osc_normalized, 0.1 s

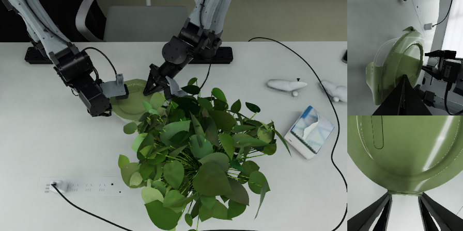R 267 -53 72, -10 18 -98, 95 32 -4, 53. L 217 83 84, 43 -70 -57, 26 -52 82, 0. Camera 692 165 834, -46 1 -89, 1 100 1

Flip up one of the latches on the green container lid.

[0.027, 0.034, 0.011, -0.071, -0.033, 0.132, 0.18, 0.003, -0.004, 0.004, -0.007, -0.011, 0.000, 1.00]
